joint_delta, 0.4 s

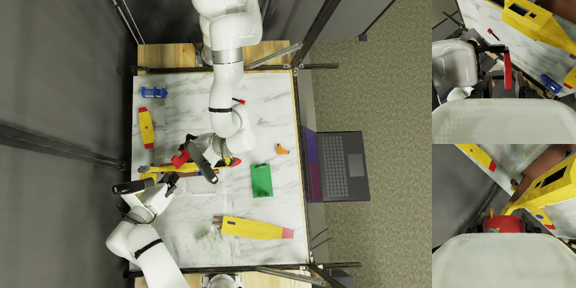R joints 7 12 -68 -54 70 78, 125 -19 220, 76 5 -65, -47 74 -49, 53. L joints 42 -12 -48 -65 60 57, 171 73 287, -43 -69 -59, 77 7 -63, 33. Camera 16 134 1284, -1 -17 -98, -100 3 0

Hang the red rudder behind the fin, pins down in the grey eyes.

R508504490492506490460 L500500500500500500499
